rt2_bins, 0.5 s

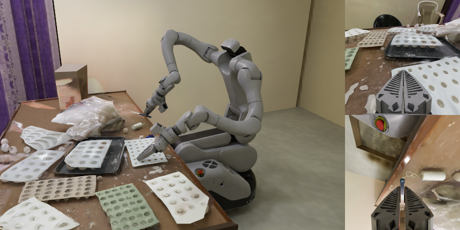R 450 -330 71, 26 -60 -76, 88 47 -7, 13. L 638 221 36, 76 -21 -62, -27 -96 0, 0. Camera 958 1629 802, -32 -88 -34, -94 34 0

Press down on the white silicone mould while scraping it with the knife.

0 111 182 139 134 128 198 255 128 128 124 128 128 128 255
